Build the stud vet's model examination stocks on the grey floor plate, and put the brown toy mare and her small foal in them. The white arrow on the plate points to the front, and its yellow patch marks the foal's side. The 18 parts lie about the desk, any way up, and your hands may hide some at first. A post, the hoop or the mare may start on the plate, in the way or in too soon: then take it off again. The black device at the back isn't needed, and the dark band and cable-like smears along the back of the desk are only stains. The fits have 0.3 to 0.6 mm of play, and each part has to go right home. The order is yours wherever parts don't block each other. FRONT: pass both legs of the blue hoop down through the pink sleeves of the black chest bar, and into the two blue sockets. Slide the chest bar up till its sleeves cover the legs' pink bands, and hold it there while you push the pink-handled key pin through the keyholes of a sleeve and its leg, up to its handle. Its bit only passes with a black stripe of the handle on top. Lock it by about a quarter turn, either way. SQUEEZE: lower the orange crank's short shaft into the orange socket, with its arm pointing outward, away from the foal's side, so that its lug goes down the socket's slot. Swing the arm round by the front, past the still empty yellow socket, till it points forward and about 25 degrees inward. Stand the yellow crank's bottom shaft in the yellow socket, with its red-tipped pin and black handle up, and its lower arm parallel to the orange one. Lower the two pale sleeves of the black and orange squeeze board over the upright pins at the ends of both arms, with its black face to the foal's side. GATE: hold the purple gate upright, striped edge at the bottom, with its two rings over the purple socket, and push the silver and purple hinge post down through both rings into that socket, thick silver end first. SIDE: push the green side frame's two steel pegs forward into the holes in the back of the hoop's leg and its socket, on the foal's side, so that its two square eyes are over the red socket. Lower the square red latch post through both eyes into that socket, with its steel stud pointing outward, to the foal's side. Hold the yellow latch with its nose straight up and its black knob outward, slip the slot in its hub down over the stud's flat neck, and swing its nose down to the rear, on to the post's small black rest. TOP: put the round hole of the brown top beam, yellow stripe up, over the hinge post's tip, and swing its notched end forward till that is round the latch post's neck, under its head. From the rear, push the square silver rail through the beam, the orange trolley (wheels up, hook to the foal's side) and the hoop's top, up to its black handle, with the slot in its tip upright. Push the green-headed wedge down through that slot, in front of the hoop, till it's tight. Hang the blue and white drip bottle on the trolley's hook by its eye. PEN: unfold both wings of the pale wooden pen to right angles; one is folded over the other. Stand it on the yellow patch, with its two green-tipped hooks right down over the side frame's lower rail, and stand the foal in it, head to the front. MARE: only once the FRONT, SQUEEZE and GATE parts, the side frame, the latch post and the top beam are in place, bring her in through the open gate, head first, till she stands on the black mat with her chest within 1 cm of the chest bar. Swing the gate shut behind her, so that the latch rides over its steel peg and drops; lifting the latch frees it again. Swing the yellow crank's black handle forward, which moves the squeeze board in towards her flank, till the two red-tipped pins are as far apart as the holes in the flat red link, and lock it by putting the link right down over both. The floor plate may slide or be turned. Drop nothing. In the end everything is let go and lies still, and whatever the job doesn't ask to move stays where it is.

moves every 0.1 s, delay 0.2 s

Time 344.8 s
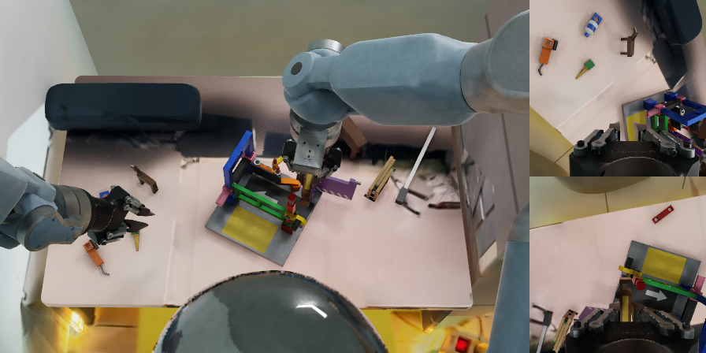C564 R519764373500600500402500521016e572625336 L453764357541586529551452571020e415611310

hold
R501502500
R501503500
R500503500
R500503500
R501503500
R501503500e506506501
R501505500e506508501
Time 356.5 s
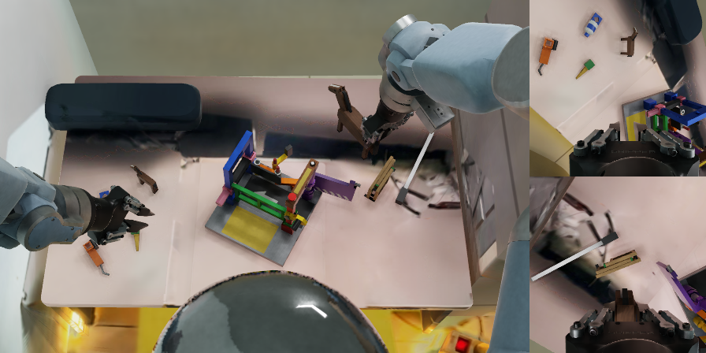C564 R552773397490599503418494443028e576630336 L453764357541586529551452571020e415611310

R503462455496493496490
R498464453498492495490
R493478455501491496490e482459480
R491491459502490496490e479468485
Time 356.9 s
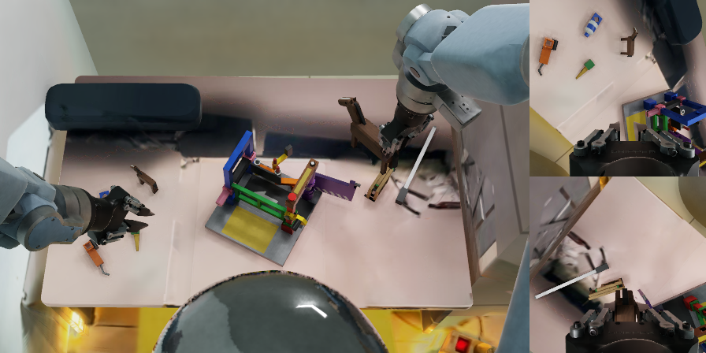C564 R555757381496600498423495436028e575612329 L453764357541586529551452571020e415611310

R494497459502490495490
R495511469503490499490
R495526477502490502490
R498534479502491503490
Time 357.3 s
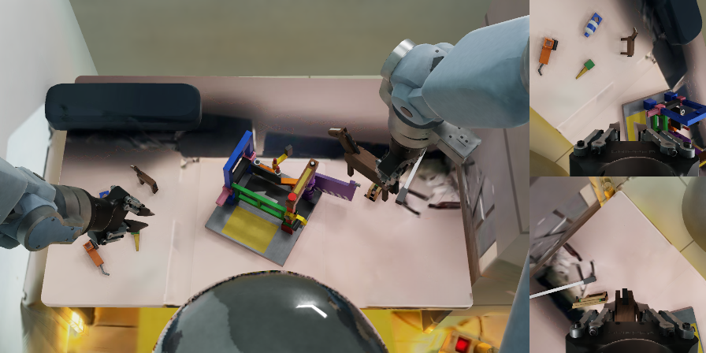C564 R552756367499600503433502425028e572604324 L453764357541586529551452571020e415611310

R499522486501495502490e513514506
R501523489500496502490e514517507
R498529496502494504490
R499534492502494505490
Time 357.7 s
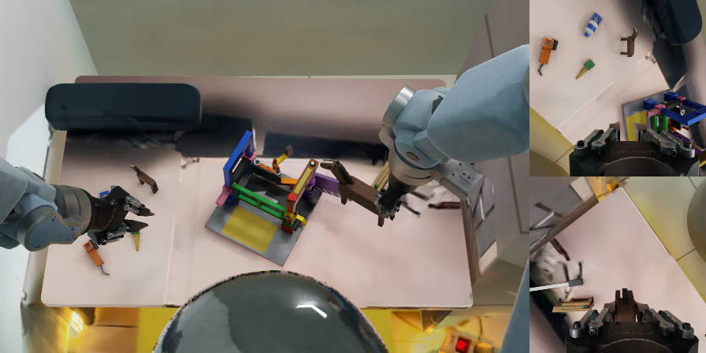C564 R552767362496600505441502419028e575609327 L453764357541586529551452571020e415611310

R501524495502496503490
R502520496501497502490
R500519499501497502490
R502519498501498502490
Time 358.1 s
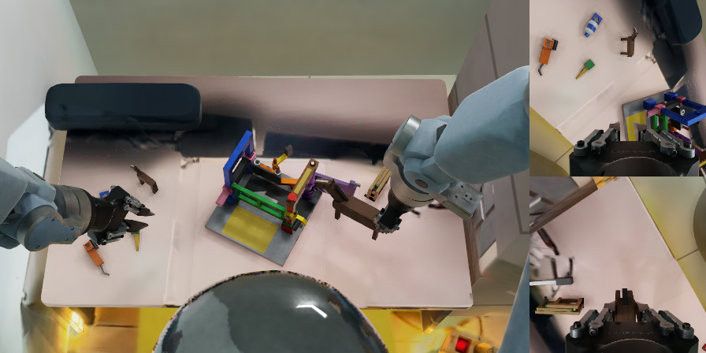C564 R551777359489599507448500415028e578617331 L453764357541586529551452571020e415611310

R502515499501498502490
R502512499501498501490
R501509500
R501508500501499501490
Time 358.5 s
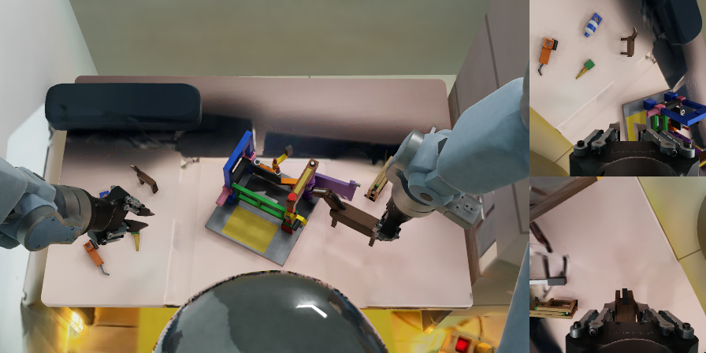C564 R551784358487599507451500413028e579622333 L453764357541586529551452571020e415611310

R501507501
R502507500500499500490
R501506500501499500490
R500506500501499501490
